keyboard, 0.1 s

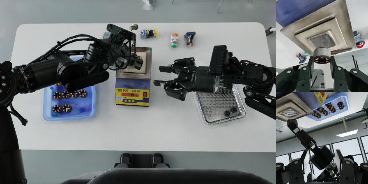R 52 588 222, -88 40 24, -35 -22 -91, 51. L -37 689 339, 30 84 45, -85 3 52, 34. Camera 859, -2 96 28, 100 3 0

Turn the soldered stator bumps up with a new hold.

R> a2 f2 w10 i1 L> d1 r13 s6 k3 q2 l2 x12
